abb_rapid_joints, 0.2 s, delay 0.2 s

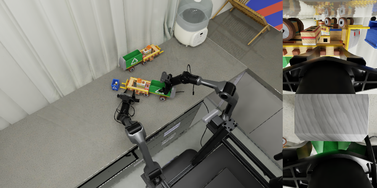R joints 24 100 -81 9 38 -18, 420 -89 132, 48 39 -79, -63 78 0, 77. L joints -7 133 -79 52 -58 -31, 548 97 74, 63 -78 -1, 78 63 0, 45. Camera -135 486 1302, 43 -30 -85, -58 -81 0
T_ROB_R: MoveAbsJ [23.8,100.0,-80.5,8.7,37.8,-17.9], vmax, fine, tool0;
T_ROB_R: g_MoveTo 77.3;
T_ROB_L: MoveAbsJ [-6.6,132.6,-79.0,51.9,-57.9,-31.1], vmax, fine, tool0;
T_ROB_L: g_MoveTo 45.2;

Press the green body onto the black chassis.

T_ROB_R: MoveAbsJ [23.5,98.9,-81.0,9.1,39.3,-18.3], vmax, fine, tool0;
T_ROB_R: g_MoveTo 78.2;
T_ROB_L: g_MoveTo 0.0;
